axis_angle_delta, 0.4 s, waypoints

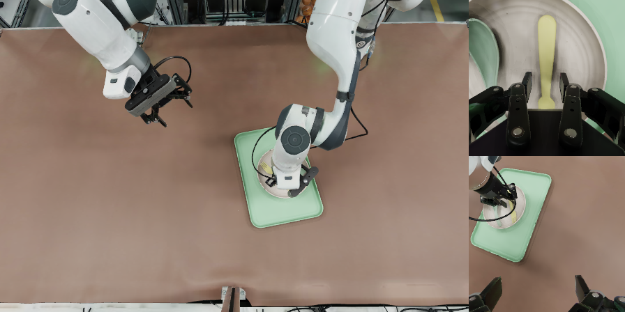R 480 -147 307, 17 37 -92, 53 -82 -23, 86. L 590 173 32, 0 3 -100, 71 -70 -2, 36. Camera 828 27 937, -34 -2 -94, 0 100 -2

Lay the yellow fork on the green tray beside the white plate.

right position: 0.0 0.0 0.0
left position: 0.2 -0.4 -0.8; rotation: -1.00 -0.03 -0.05 1.7; gripper: 0.0
